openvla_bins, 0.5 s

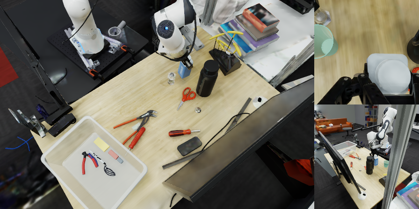R 155 -217 1105, 36 20 91, 49 79 -37, 52. Camera 1029, 0 -46 -89

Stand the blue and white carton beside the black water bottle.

129 137 145 128 130 134 37
